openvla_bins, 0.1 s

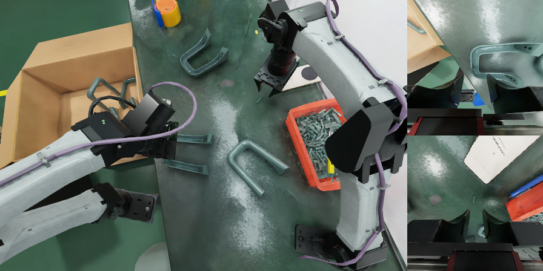R 201 -147 597, 18 15 97, 81 54 -24, 33. L -124 42 565, 14 0 99, 98 14 -14, 61. Camera 610, -8 -29 -95

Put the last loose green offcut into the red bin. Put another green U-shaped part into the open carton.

128 129 131 128 128 128 97 128 129 131 128 127 129 181
